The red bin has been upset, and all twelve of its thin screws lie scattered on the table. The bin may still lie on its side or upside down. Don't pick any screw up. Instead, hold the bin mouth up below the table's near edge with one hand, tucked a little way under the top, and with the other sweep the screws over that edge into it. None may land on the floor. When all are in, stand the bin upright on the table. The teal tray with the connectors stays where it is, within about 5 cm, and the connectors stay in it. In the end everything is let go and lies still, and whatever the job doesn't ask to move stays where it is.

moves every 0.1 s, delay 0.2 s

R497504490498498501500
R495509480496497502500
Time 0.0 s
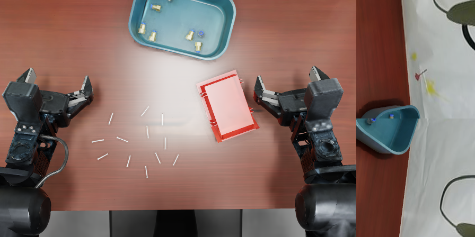C594 R555675269486559580599500517107e569632142 L440676267509559580599502487107e426632141

R490517463495495502500
R486522451495493502500e527471468
R481528441495492501500e531464464
R481531438496492498500
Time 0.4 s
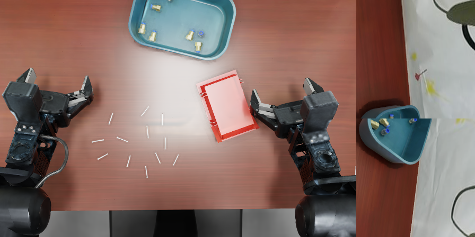C594 R552679260480561577597504522107e571628136 L440676267509559580599502487107e426632141

R476532438498493498500
R475530440500494498500
R480525452500496498500e511478486
R485519464500497498500e512486493
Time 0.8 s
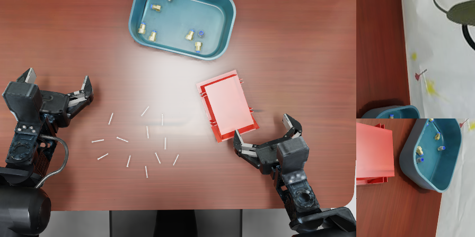C594 R543690236474561575595501532107e579615124 L440676267509559580599502487107e426632141

R492509482
R497505492
hold
hold
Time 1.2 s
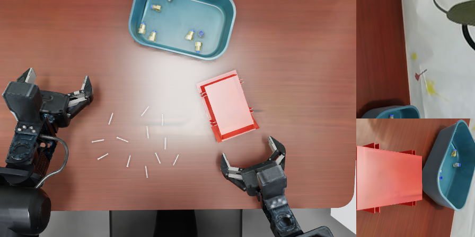C594 R539694227473562574594499535107e581611121 L440676267509559580599502487107e426632141

R497506506
R495512513
R492516521
R491517525
R491515524e500522523
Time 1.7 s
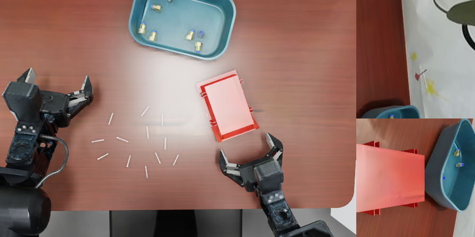C594 R538699231473562574594499535107e580615125 L440676267509559580599502487107e426632141

R492513521e503518522
R495507512501499500460
R498502506501500500460
R499500501500500500460
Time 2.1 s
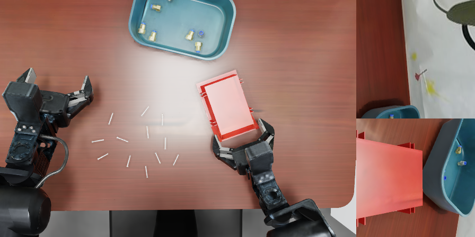C594 R535704238473562574594499535099e579621131 L440676267509559580599502487107e426632141

R500501500500500500460
R500501500500500500460
R499500500500500500460
R499494500
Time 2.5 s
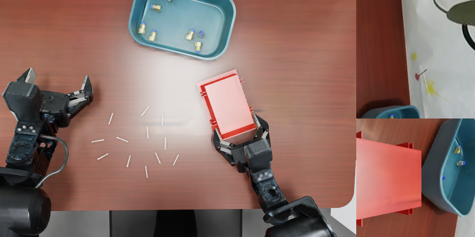C594 R535704238473561574594499535092e579622132 L440676267509559580599502487107e426632141

R500488500
R500483501
R501483501
R501489500
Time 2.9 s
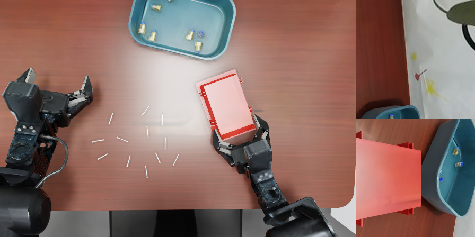C594 R535701238473562574594499535092e580621131 L440676267509559580599502487107e426632141

R502495500e506498501
R502499500e506499502
hold
R499498502
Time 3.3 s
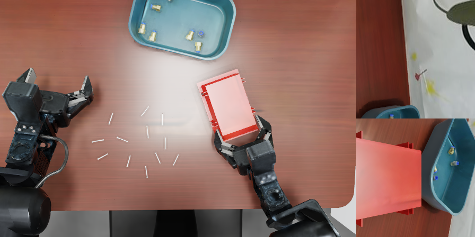C594 R535699238473562574594499535092e581620130 L440676267509559580599502487107e426632141

R500498502
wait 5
R500488500500502504490
R500477500499504507490
R502468500497509514490
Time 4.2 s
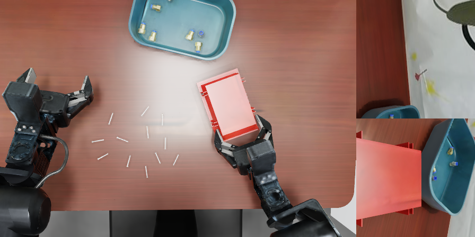C594 R535697239473561574594500534092e581619130 L440676267509559580599502487107e426632141

R503463500496513522490
R505466500495515524490
R506473500494516524490e492489486
R505477501493516525490e497491491
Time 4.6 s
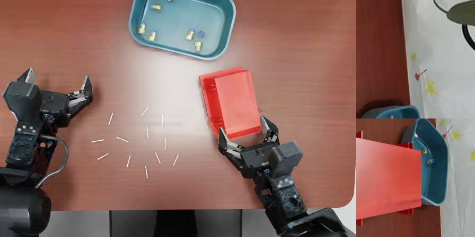C594 R535684239468557576594525521092e579616125 L440676267509559580599502487107e426632141

R505480500492514525490
R505483501491514525490
R505485502491514524490e498496496
R505487502490514523490e506497499
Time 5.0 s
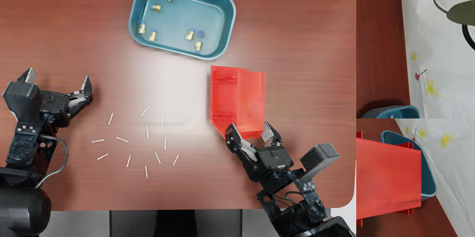C594 R535673240463552577576565493092e575613121 L440676267509559580599502487107e426632141

R503490500489512523490
R502492500489512523490
R503494501489512522490e506499501
R503497502487513523490e512498503
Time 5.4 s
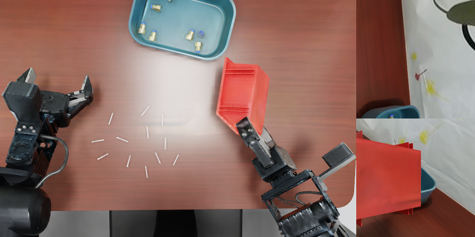C594 R536667241459550577545584469092e575612120 L440676267509559580599502487107e426632141

R500500500485512524490
R499500500485513524490
R501500502485514524490e502501501
R501503503484515524490e505501502
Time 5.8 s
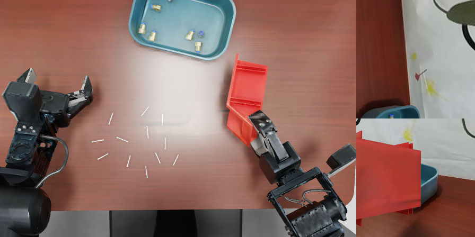C594 R536665242456550574506584447092e576613121 L440676267509559580599502487107e426632141

R498506500483514523490
R497507501484514522490
R498507503485514520490e495505502
R498510503485515519490e499505504
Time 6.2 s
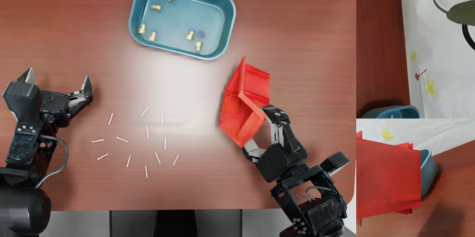C594 R536667242455553572466564431092e574614121 L440676267509559580599502487107e426632141

R496511501485514519490
R496514502484515519490
R498517504484516518490e486511507
R497520504486516516490e493511509
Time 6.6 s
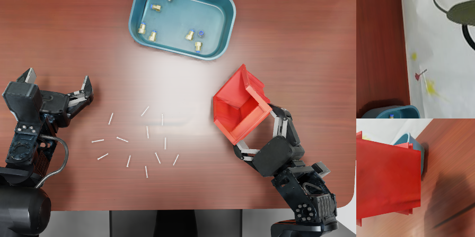C594 R536673243455557569437534430092e569617122 L440676267509559580599502487107e426632141

R497523503487514514490
R497524502490511511490
R498523503493509508490e500509509
R500520502495506504490e512506509
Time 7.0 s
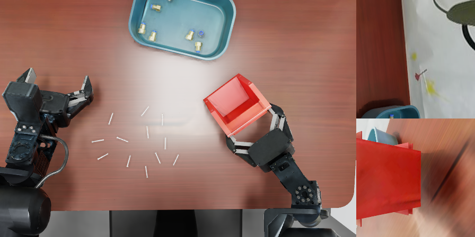C594 R535681244456561566419506441092e565621125 L440676267509559580599502487107e426632141

R500517500497502501490
R499509500
R499504500e504501502
Re504500501
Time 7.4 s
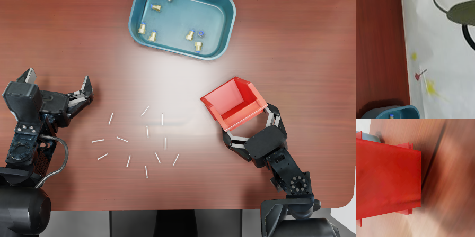C594 R535688244458563566416500446092e565623128 L440676267509559580599502487107e426632141

hold
hold
hold
hold
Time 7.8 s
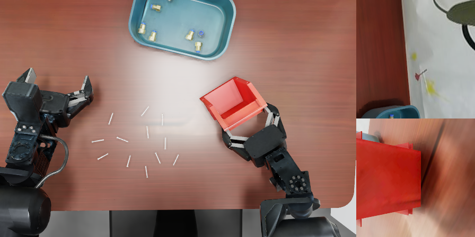C594 R535688244458562566416500446092e566623128 L440676267509559580599502487107e426632141

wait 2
R500502500
R500504500
R500504500499500500515
R501503499499500500515e507500502 Le491498501
R501503498499500500513e507499501 Le491498501
R500501499500499500505
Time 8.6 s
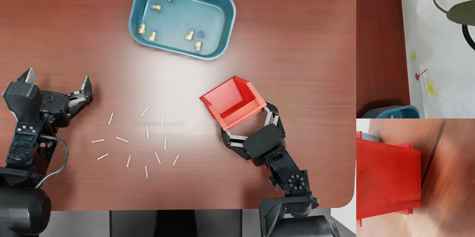C594 R535689244458562566415499447102e566623128 L440676267509559580599502487107e426632141

hold
hold
hold
R504491494 L500504495497497497460
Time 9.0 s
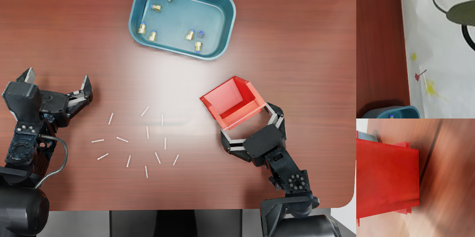C594 R535689244458562566416500446106e568623128 L440676267509559580599502487107e425632141

R508482488 L499509490494494495460
R510475484500499500500 L498515483490488490460
R510473483501498500500 L499520477486484487460e522503497
R500476493505490500500 L502522474484481486460e527504500
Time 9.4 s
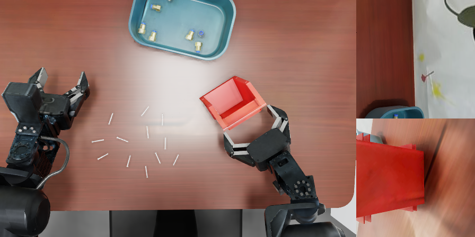C594 R537683241457562566416499445106e570620126 L440680263508565575600493495066e430633141

R491482501507483500500 L503521475484480487460
R487484508509480499500 L510519478484480487463
R486484512511478499500 L511518480485481488476
R485484513512478498460e514514521 L516518481485480489492
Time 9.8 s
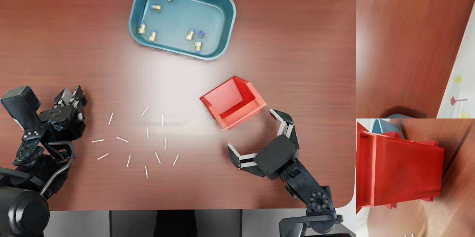C594 R534674240443556561429504430106e577617126 L443689252504581559593476527008e439634141

R487485513512479498460e506516522 L523518481484479489500e498501501
R486485514512479498460 L534516482484480489500e500501502
R488486514513479497462 L537514484485481491500
R485485513514476496475e512517535 L534508490490486493500
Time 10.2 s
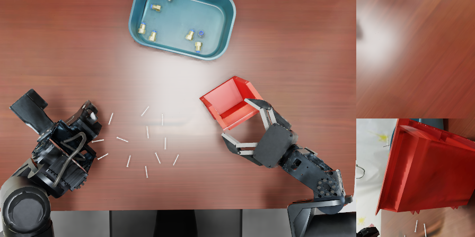C594 R527668244426548548455519412066e583622135 L452696244502592540575472560000e441635142

R483486513515474495486e508519541 L529504495494490494500e501502503
R483485517517475495500 L515502498497495497500e490501503
R485487516517475493500 L505501499
R486490514517475492500
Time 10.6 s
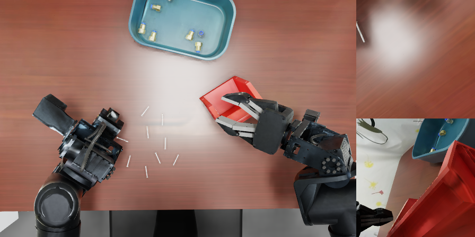C594 R520662248415545528490540409041e589628150 L462698241504595530561474575000e441635143

R486490514517475491500e505509551 Le481501504
R487493513516476490500e501507551 Le475500505
R487492515517477491500
R489496512516476489500
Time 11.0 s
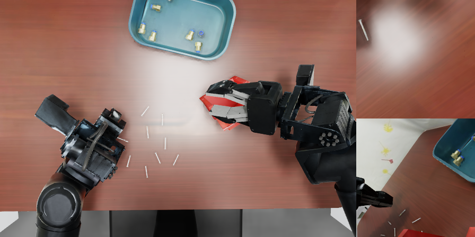C594 R514659251415552508528558423040e594631170 L462698241503595530562474574000e437635144

R491497512516476487500 Le477499506
R492499511516476486500 Le470499508
R492502510515476486500e504484555
R494505509514477485500e504480554
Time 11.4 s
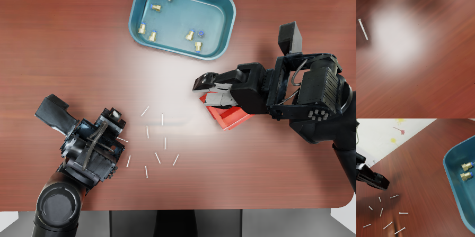C594 R511660254424564494558564449040e594630188 L462698241504595530561474575000e432635145

R498508509513476483500 Le479499507
R498511507511476483500 Le476498509
R497512506510477483500
R499515503508478482500e488478544
